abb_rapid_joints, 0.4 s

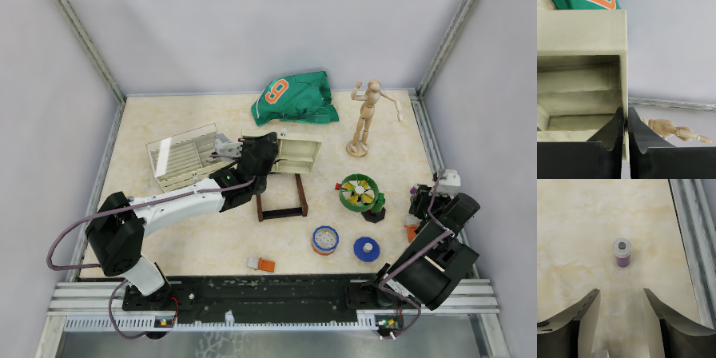R joints -46 73 17 26 -34 -18, 273 -458 56, 89 -11 -44, -13 -99 -2, 39. L joints -53 93 65 6 -50 -96, 375 -8 243, 97 -1 -25, 24 -19 95, 4. Camera -165 -23 952, 50 2 -87, 0 -100 -3
T_ROB_R: MoveAbsJ [-45.6,73.3,16.7,25.5,-34.5,-17.5], vmax, fine, tool0;
T_ROB_R: g_MoveTo 39.3;
T_ROB_L: MoveAbsJ [-53.2,92.8,65.2,5.9,-50.4,-96.2], vmax, fine, tool0;
T_ROB_L: g_MoveTo 3.6;

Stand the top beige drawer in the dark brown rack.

T_ROB_R: g_MoveTo 40.1;
T_ROB_L: MoveAbsJ [-53.6,98.8,56.5,27.5,-53.4,-104.1], vmax, fine, tool0;
T_ROB_L: g_MoveTo 0.0;
